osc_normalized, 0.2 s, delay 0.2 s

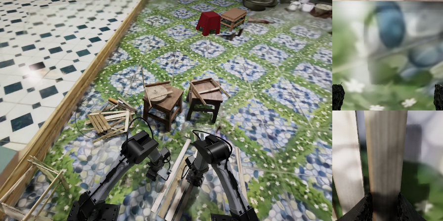R 244 -171 -248, 0 0 -100, -41 -91 0, 26. L 280 77 -230, 1 0 -100, -92 40 0, 89. Camera -87 15 843, 65 2 -76, 8 -100 3

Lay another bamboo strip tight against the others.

[0.005, 0.002, -0.037, 0.000, 0.000, 0.000, 0.74, 0.000, 0.000, 0.000, 0.000, 0.000, 0.000, -0.90]
